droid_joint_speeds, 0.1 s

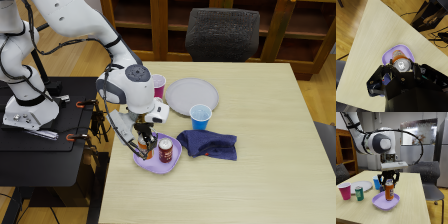R joints -17 14 -5 -139 1 154 -57, 457 -185 146, 0 0 -100, -54 84 0, 58. Camera 542 -783 1003, 0 66 -75, 100 0 0

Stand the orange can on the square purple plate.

[-0.09, 0.36, 0.06, 0.07, 0.07, 0.29, -0.09, 0.66]
